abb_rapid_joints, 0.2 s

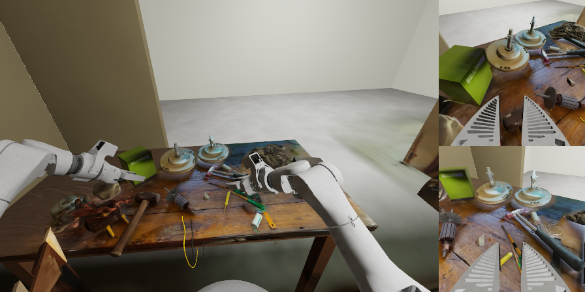R joints -63 -14 -15 -125 4 -73 21, 453 -32 87, 66 45 -60, 56 -83 0, 42. L joints 60 51 -8 -103 -16 62 -53, 470 370 132, 61 -35 -71, -50 -87 0, 47. Base. Camera -119 24 595, 87 0 -49, -3 -100 -4
T_ROB_R: MoveAbsJ [-62.9,-14.5,-15.4,-125.2,4.1,-72.8,21.4], vmax, fine, tool0;
T_ROB_R: g_MoveTo 42.3;
T_ROB_L: MoveAbsJ [59.8,51.3,-8.3,-103.2,-15.8,61.8,-52.5], vmax, fine, tool0;
T_ROB_L: g_MoveTo 46.7;
Set_base [0.0,0.0,0.0];

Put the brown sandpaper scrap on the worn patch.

T_ROB_R: g_MoveTo 43.8;
T_ROB_L: g_MoveTo 47.4;
Set_base [10.0,1.9,-0.2];
